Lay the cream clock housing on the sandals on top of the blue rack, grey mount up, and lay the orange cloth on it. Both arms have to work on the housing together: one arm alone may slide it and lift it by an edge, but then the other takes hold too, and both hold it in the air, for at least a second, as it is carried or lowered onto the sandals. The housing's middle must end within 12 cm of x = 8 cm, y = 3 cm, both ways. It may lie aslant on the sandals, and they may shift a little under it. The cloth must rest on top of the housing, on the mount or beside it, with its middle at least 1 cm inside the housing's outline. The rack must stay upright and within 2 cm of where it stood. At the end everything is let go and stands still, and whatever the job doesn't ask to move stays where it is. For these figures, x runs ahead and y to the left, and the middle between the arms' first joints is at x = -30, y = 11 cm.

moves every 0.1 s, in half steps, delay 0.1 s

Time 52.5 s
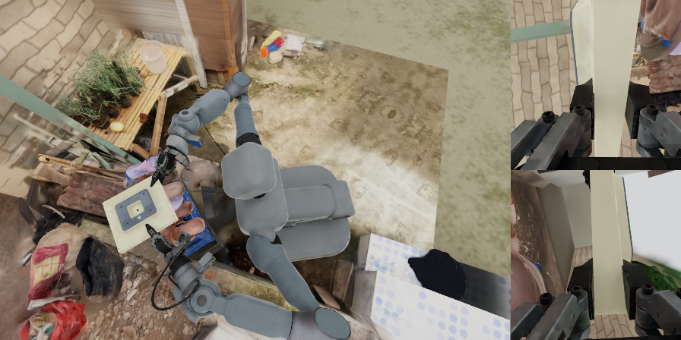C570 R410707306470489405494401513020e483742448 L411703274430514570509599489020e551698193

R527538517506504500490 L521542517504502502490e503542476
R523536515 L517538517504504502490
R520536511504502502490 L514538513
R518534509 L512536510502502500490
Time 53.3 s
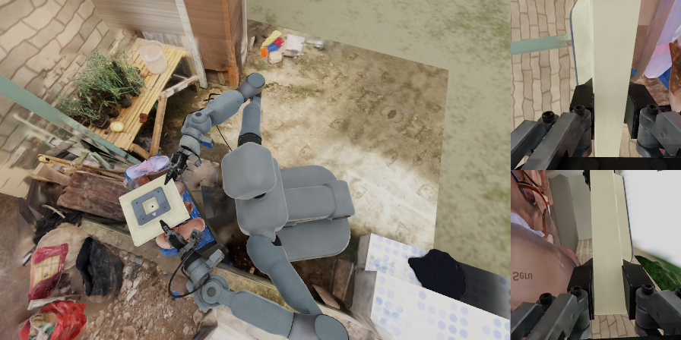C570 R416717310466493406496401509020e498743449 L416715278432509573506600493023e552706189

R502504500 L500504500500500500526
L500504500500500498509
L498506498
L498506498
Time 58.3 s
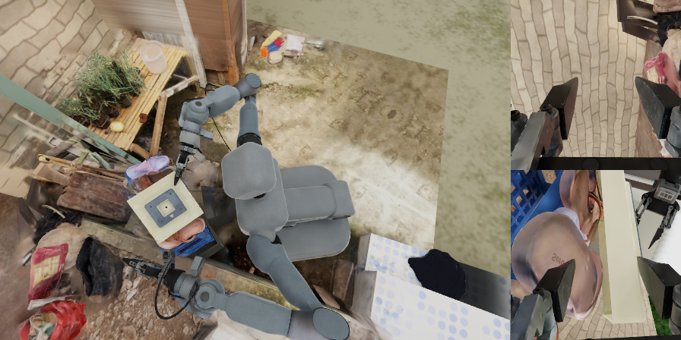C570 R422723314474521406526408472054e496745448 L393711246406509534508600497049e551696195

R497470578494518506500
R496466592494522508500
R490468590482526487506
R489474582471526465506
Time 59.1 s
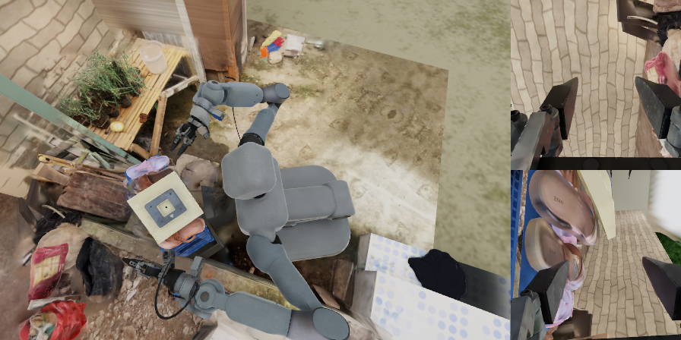C570 R417716348448508415488401498067e530752440 L393711246406509534508600497049e551696195

R433534613467532463510
R423548615469532465507
R424554609471530467510
R426556603473530471507
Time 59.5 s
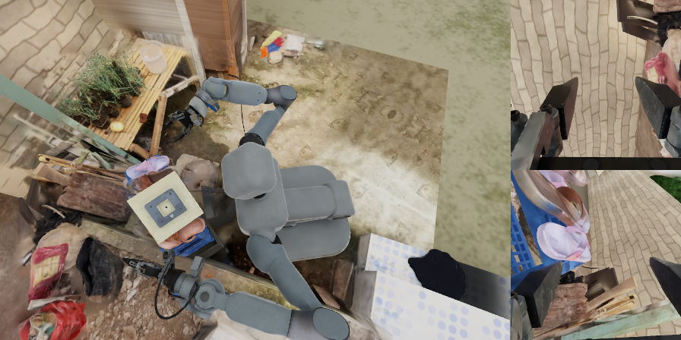C570 R403725370433506426466409523078e537750437 L393711246406509534508600497049e551696195

R424560601471530471509
R424566601471532471506
R424568601469532471510
R426570599467532473507
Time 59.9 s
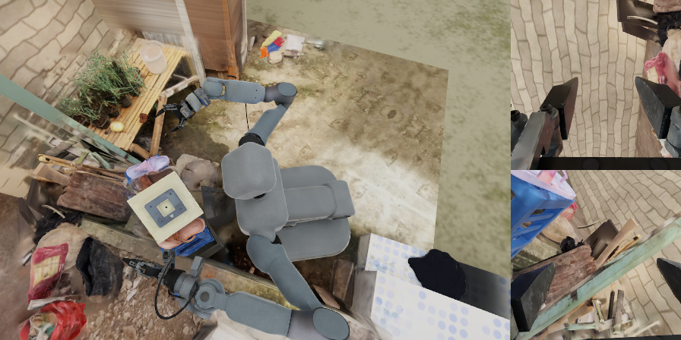C570 R388737390420507441457424549088e537747437 L393711246406509534508600497049e551696195

R428574601467532473510
R432576599467532473507
R432578599469532473507
R434584601471532473500
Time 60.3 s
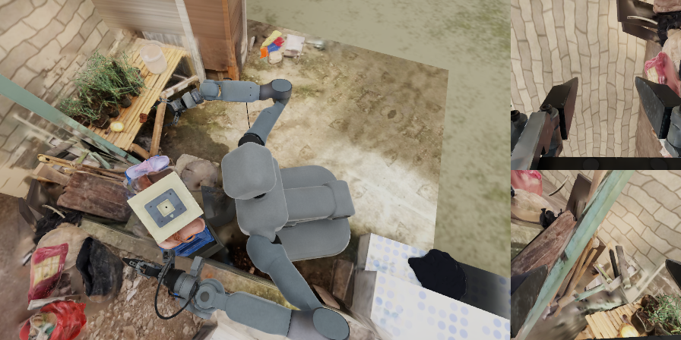C570 R374751409410511458459448575099e532744440 L393711246406509534508600497049e551696195

R440588602473532475500
R444590600477532475500
R446592596479532475500
R446592594481532477500
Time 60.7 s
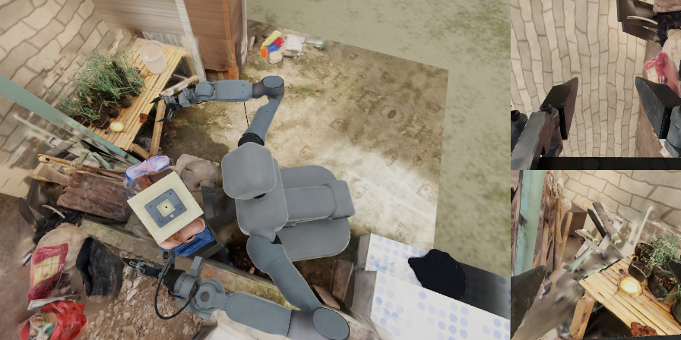C570 R362768429405521476470470590100e523743444 L393711246406509534508600497049e551696195

R446598592483532475500
R444600590483532475500
R441598580483532475500
R437602574483532473500
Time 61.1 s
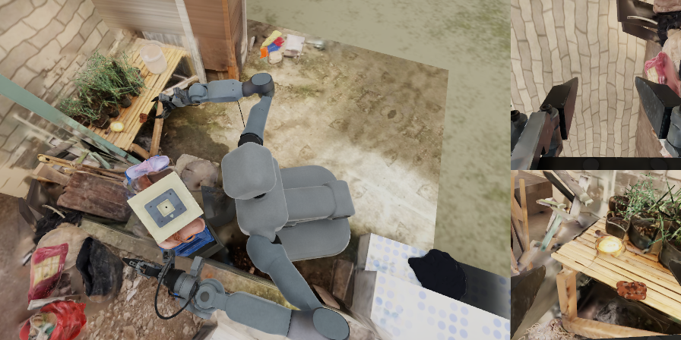C570 R350787445407535493488487598100e508742447 L393711246406509534508600497049e551696195

R434606557483534471500
R432612547481536467500
R461570524489520480500
R489522516500506494500
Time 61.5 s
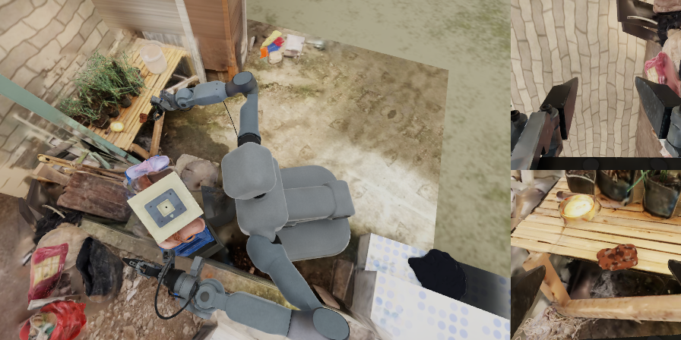C570 R337806452415552505506500600100e492742449 L393711246406509534508600497049e551696195

R503506516
R504504510
R504504508
R504504508
R504504508
R504504508
R502502508
R502502508
R502502506
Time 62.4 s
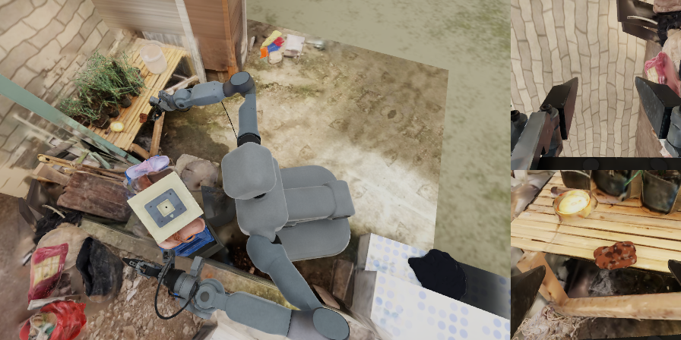C570 R338806453415552507507499600100e488742448 L393711246406509534508600497049e551696195

R502502504
R502502504
R502502504
R502502504
R502502504
hold
R474532511
R445562520
R439574518
R449566524
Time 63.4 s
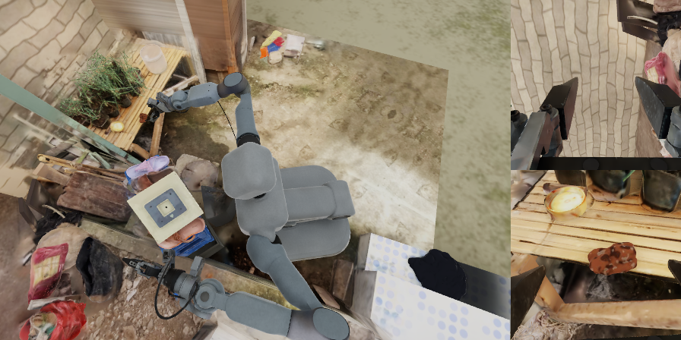C570 R329815456415552507507499600100e479742447 L393711246406509534508600497049e551696195

R461552520
R467544515
R472538509
R476536505
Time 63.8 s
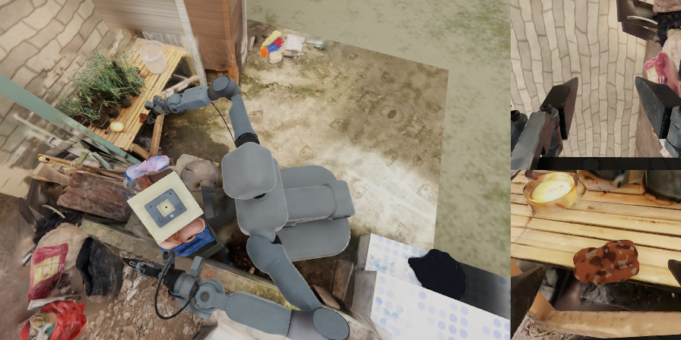C570 R322824459415552507508499600100e466743444 L393711246406509534508600497049e551696195

R478534503e453494482
R478532501e453494480
R486516501
R494500502
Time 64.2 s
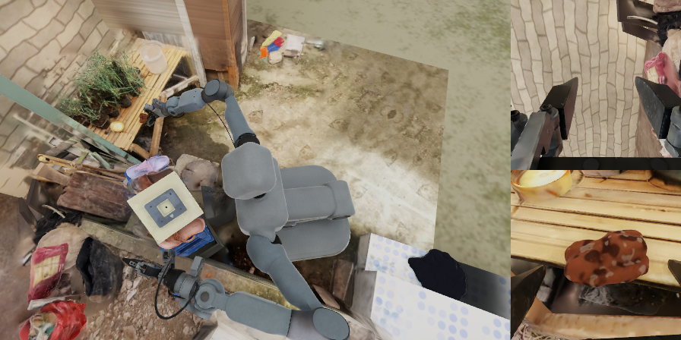C570 R318830459415553507508498600100e459743441 L393711246406509534508600497049e551696195

R498498500500500500460
R498498498498500500460
R498498498498500500460
R498498498500500500460
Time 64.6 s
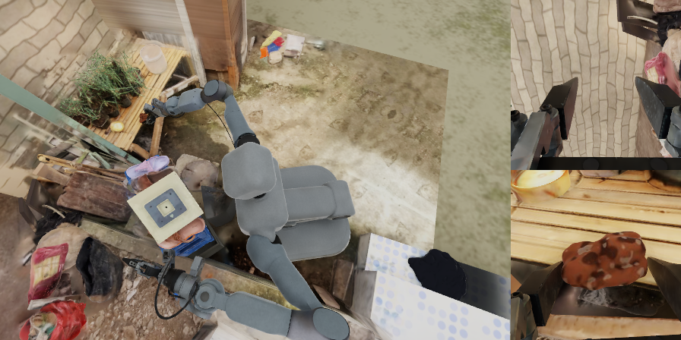C570 R318830459415553507508499600060e459743441 L393711246406509534508600497049e551696195

R498500498500500500460
R498500498500500500460
R498500496500500500460
R498500496500500500460
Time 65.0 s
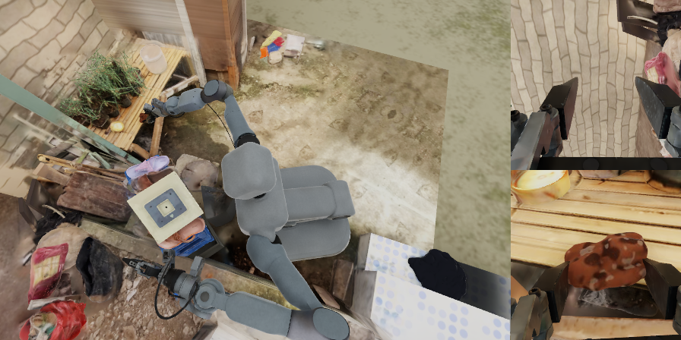C570 R318830460415552508508499600057e459743441 L393711246406509534508600497049e551696195

R496488496
R494476494
R484452491
R476434489
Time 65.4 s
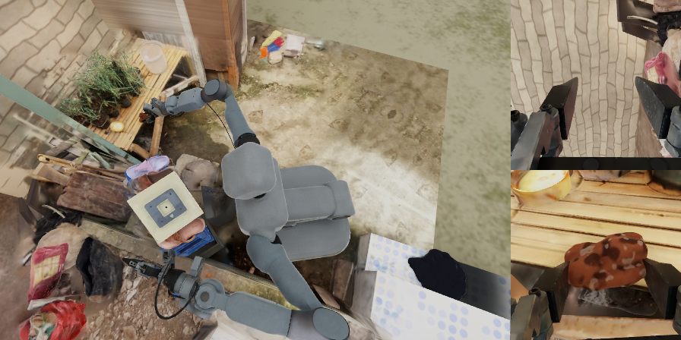C570 R318827459416554508508498600057e460742442 L393711246406509534508600497049e551696195

R472422487
R476422487
R484448493
R490476496
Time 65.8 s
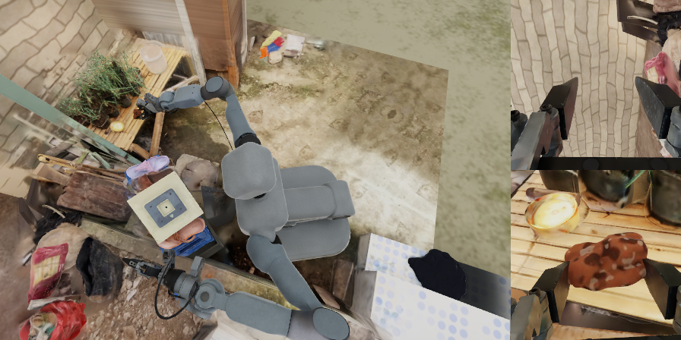C570 R314815458415553508508499600057e462740443 L393711246406509534508600497049e551696195

R498494496
R498496496
R498496498
R496494498
R498494498
R498494498
R496494498
R496496498
R496496498
R498496498
R496496496
R496496496
R527448481488494502490
R557402466478488503490
R568372463474486511490
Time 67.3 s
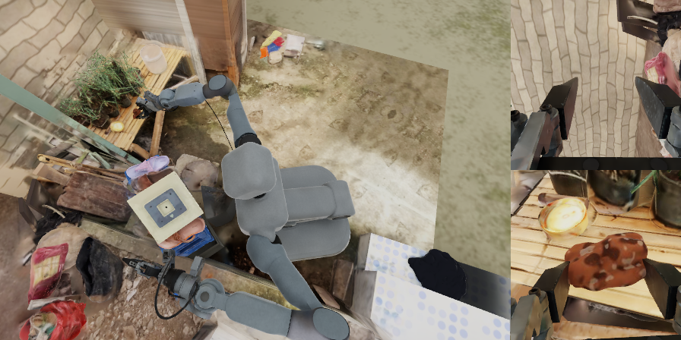C570 R321807456416554501505506600057e470740445 L393711246406509534508600497049e551696195

R566378451473484513490
R574386447475484517490
R582390451475486523490
R590396448473484527490
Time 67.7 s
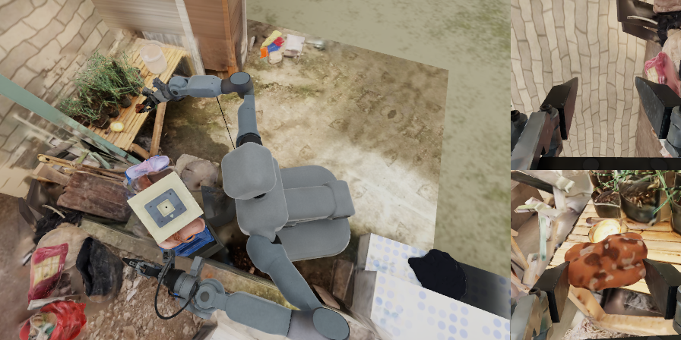C570 R337786447412543483493524597057e493745448 L393711246406509534508600497049e551696195

R594398446475484531490
R594398444475484535490
R594400440474484539490e599526476
R591402438474484541490e587524473
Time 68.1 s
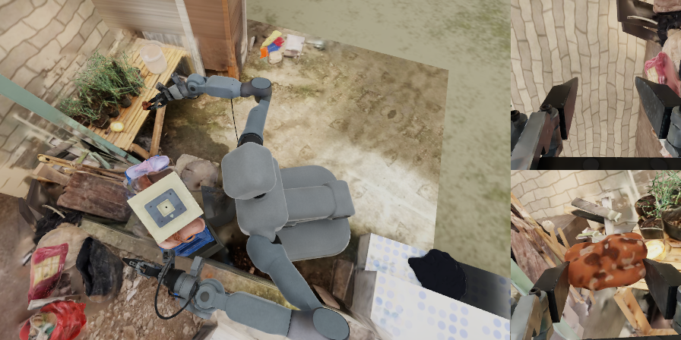C570 R356766437407516467475537589057e515753445 L393711246406509534508600497049e551696195

R589410433474484541490
R581410427474482545490
R577408423472482549490
R567414423472480547490
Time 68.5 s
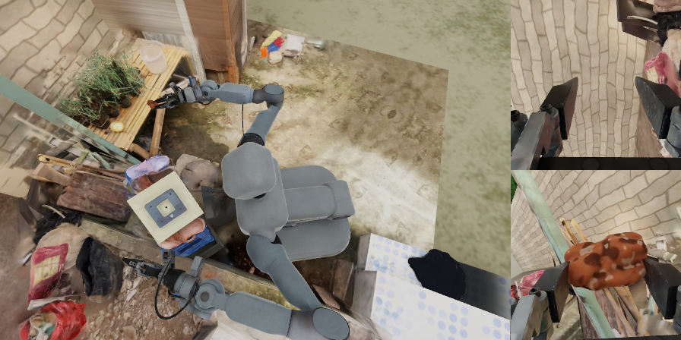C570 R374747423412479457452541577057e527760440 L393711246406509534508600497049e551696195

R561418422472480547490
R553416414472478549490
R550416406472474549490
R540418396478470547490
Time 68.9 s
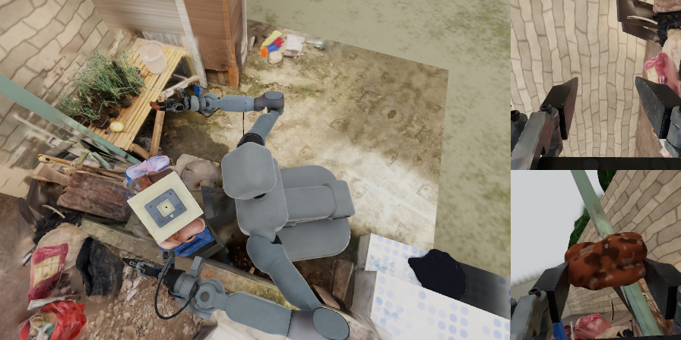C570 R386730407434442453428534560057e524767439 L393711246406509534508600497049e551696195

R536420389484470545490
R533422381494468540490
R533424375503464536490
R533432377515466531490
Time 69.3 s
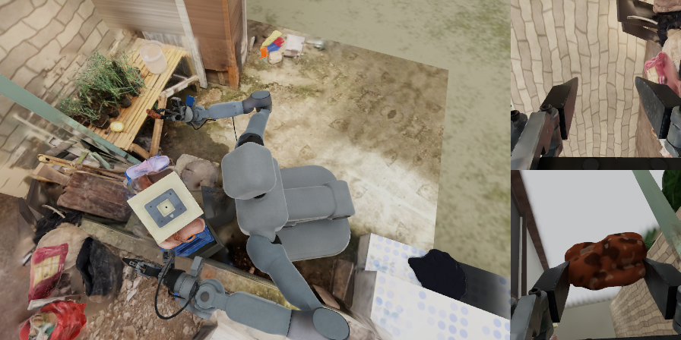C570 R393714384465424445409513540057e507767443 L393711246406509534508600497049e551696195

R533442381523470527490
R537448377533470525490
R541454372541470522490
R543462374547472520490
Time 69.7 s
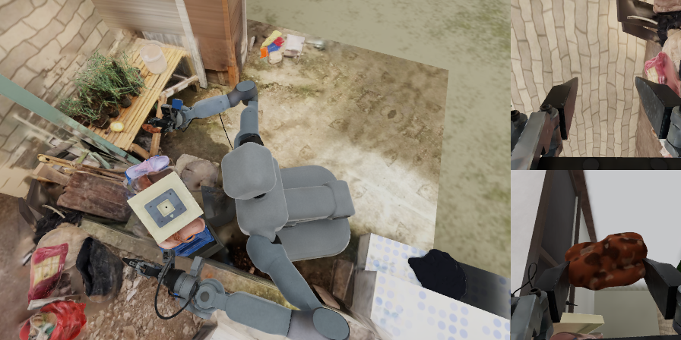C570 R400704358491436424402490519057e490752447 L393711246406509534508600497049e551696195

R545468380551474518490
R545474386553476514490
R545476388554480512490
R543480386556484510490
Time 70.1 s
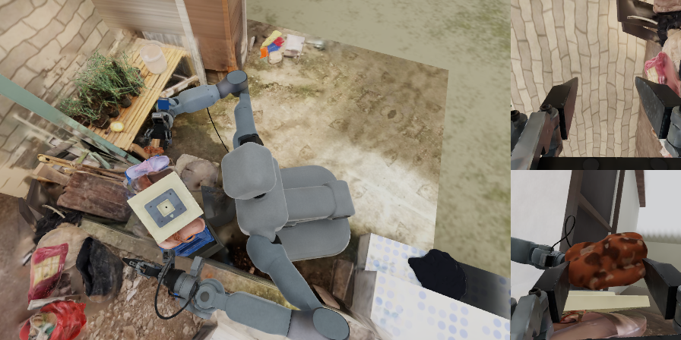C570 R408701333511470405402480495057e478733446 L393711246406509534508600497049e551696195

R545484386560486508490
R542490394560494508490
R538492399558500508490e472398461
R536498409556504510490e482400455
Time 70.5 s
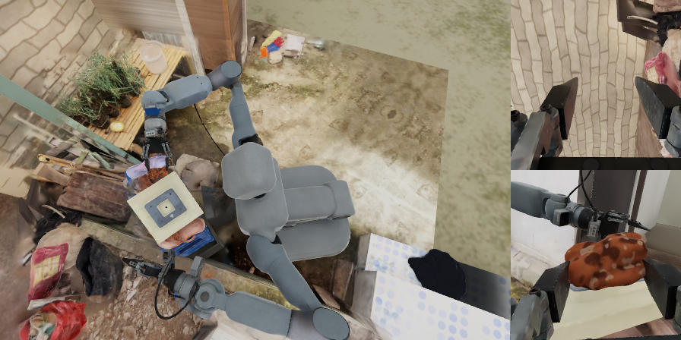C570 R415701311516513402403482482057e471711440 L393711246406509534508600497049e551696195

R533502415556508512490
R525508429555518514490
R520510439555522516490
R516510455551524518490
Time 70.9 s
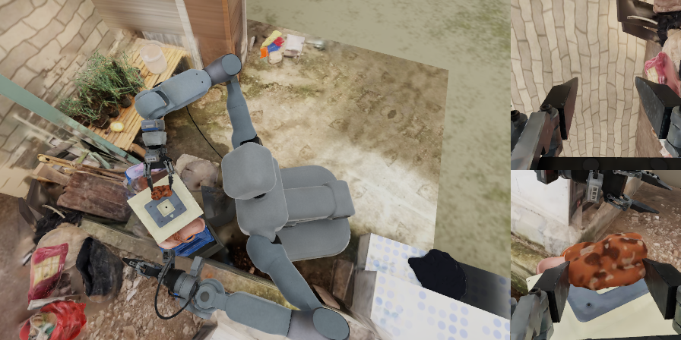C570 R420704296503552415402483486057e472690428 L393711246406509534508600497049e551696195

R507510466547526520490
R499534474526516513490e548436448
R493560476506504506490e527468473
R486570493
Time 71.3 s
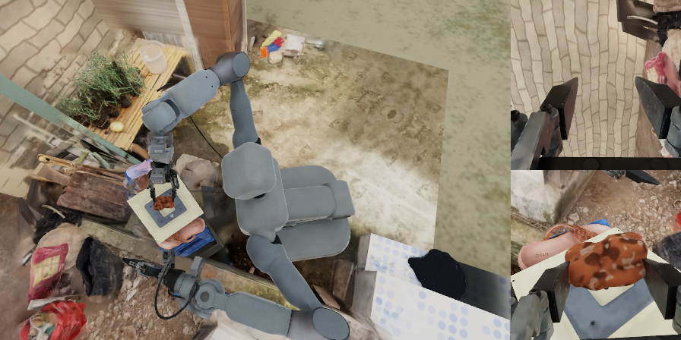C570 R419711290488567427403475494057e479676418 L393711246406509534508600497049e551696195

R494554496
R498532496e513486486
R498524500e521482483
R498514502
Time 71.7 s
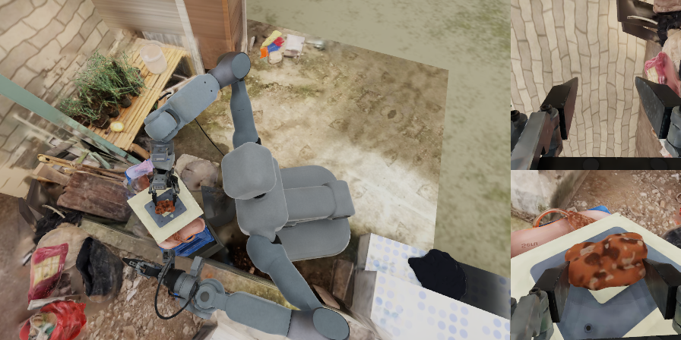C570 R417719289488567427403476494057e480675417 L393711246406509534508600497049e551696195

R502508502
R504502500
Re512490490
Re512490490
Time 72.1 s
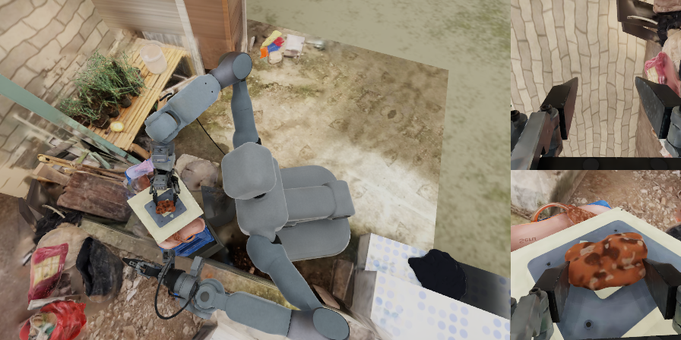C570 R417720290488567427403476494057e481674416 L393711246406509534508600497049e551696195

hold
hold
hold
hold
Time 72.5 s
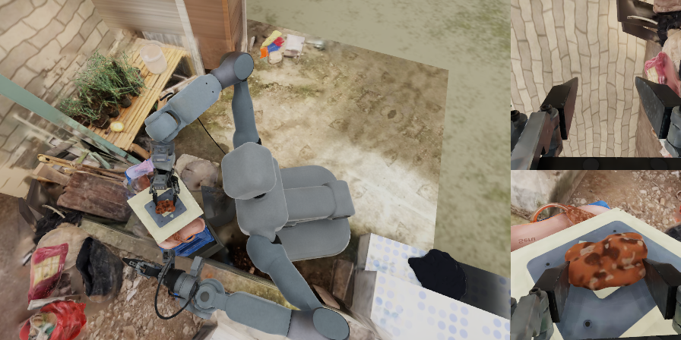C570 R417720290488567427403476494057e483673415 L393711246406509534508600497049e551696195

hold
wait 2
R500500500500500500522
R500500500500500500522
R500500500500500500519
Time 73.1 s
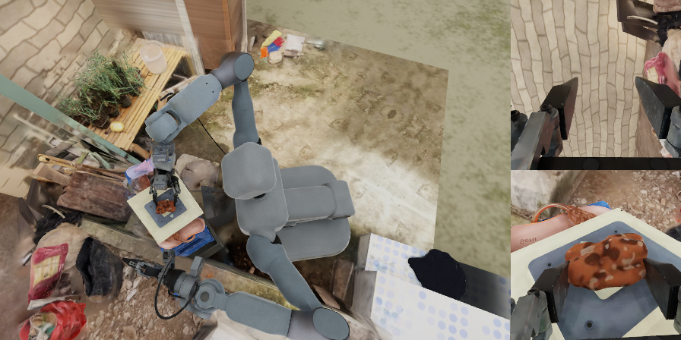C570 R417720290488567427403476494072e483673415 L393711246406509534508600497049e551696195

R500500500500500500506
hold
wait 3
R504476510
R509452522
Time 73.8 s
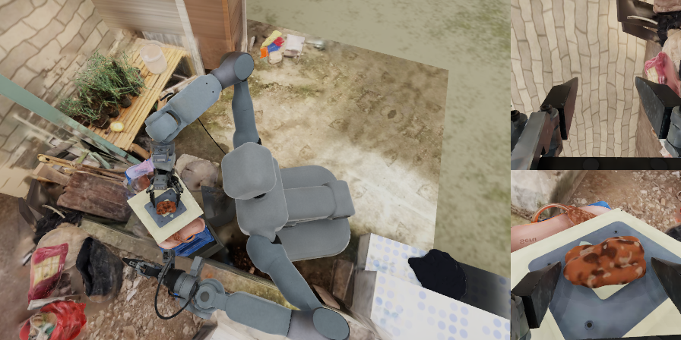C570 R419719290489568428403477493078e484673415 L393711246406509534508600497049e551696195

R503434536
R498432546e540498502
R494428558e544496500
R491426570
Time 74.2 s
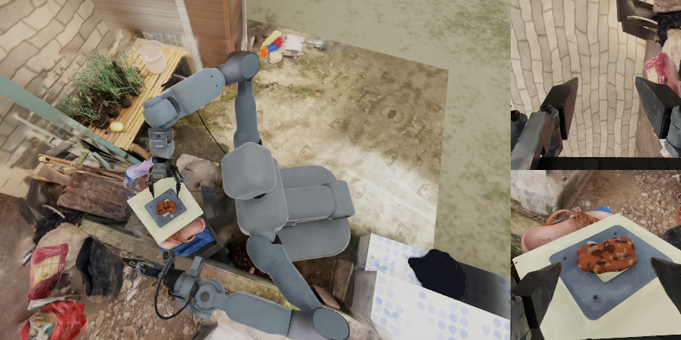C570 R420706299490568428403477492078e489673416 L393711246406509534508600497049e551696195

R490452544
R491478514
hold
hold
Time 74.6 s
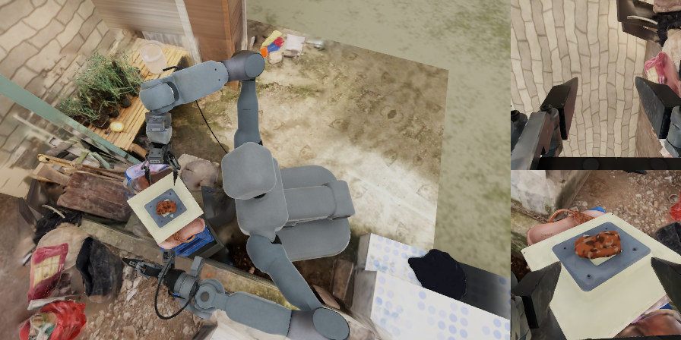C570 R419700304488567427403476494078e492674417 L393711246406509534508600497049e551696195

hold
hold
hold
hold
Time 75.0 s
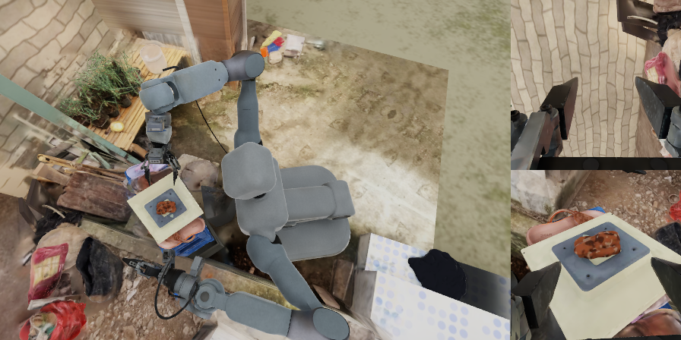C570 R419700305488567427403476494078e492674417 L393711246406509534508600497049e551696195

hold
hold
hold
hold
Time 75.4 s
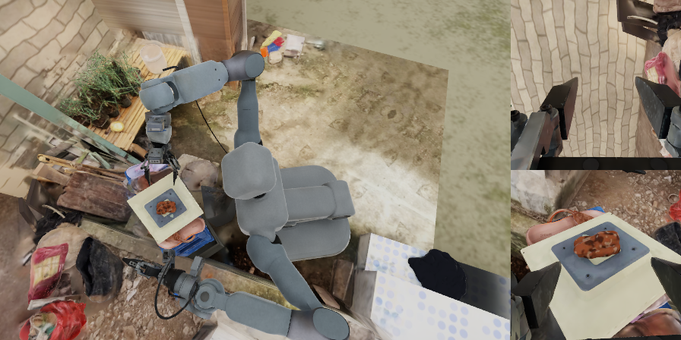C570 R419700305488567427403476494078e492674417 L393711246406509534508600497049e551696195

hold
hold
hold
hold
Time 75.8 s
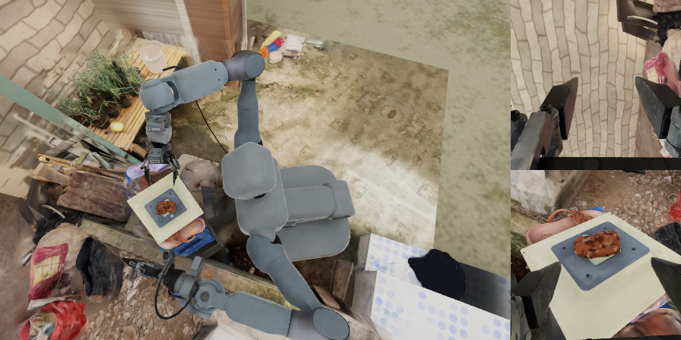C570 R419700305488568427403476494078e492674417 L393711246406509534508600497049e551696195

done
